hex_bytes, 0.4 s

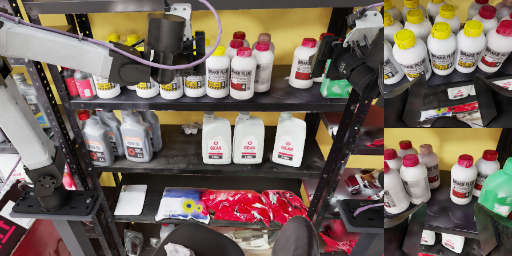R 330 278 662, -9 -10 99, 100 -1 9, 68. L -24 278 679, 24 10 97, 97 -1 -24, 69. Camera 450, -2 59 80, 100 4 0

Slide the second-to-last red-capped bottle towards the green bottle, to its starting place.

8618467D87EE84883637C8287D97E87EC8047EB312
